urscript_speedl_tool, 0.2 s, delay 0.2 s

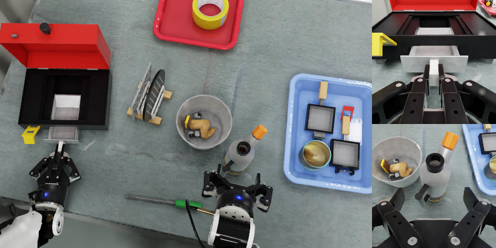R 120 874 167, 18 69 70, 97 0 -24, 87. L -339 1017 255, 2 24 97, 100 0 -2, 13. Camera 1052, 0 95 31, 100 0 0

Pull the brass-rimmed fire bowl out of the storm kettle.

speedl(in_tool([0.000, 0.000, 0.000, 0.00, 0.00, 0.00]), a=5) # right
rq_move(0) # right
speedl(in_tool([0.003, 0.000, 0.029, 0.00, 0.00, 0.00]), a=5) # left
rq_move(255) # left
